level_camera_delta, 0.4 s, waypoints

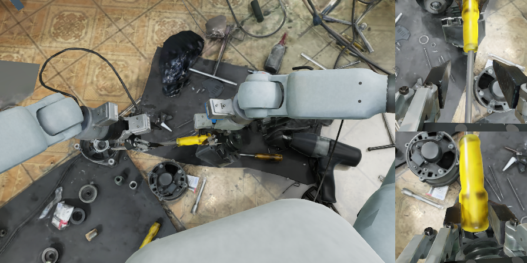R 14 961 283, -41 91 -7, -14 1 99, 28. L -105 896 270, 63 77 9, 14 0 -99, 47. Camera 1183, 0 95 30, 100 0 0

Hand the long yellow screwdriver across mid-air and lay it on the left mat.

R492496502501500501472 L500500500500500500501
